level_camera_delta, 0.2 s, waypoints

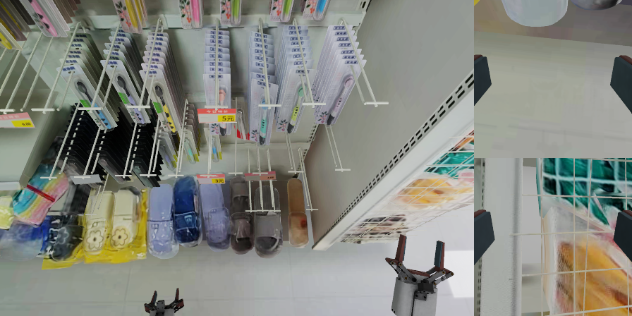R 441 705 171, 16 -44 88, 98 -1 -19, 78. L -294 1226 94, -9 68 73, 99 1 11, 78. Base. Camera 1362, -1 87 49, 100 2 0

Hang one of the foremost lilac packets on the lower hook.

R500500500500500500500 L500500500 B507508509
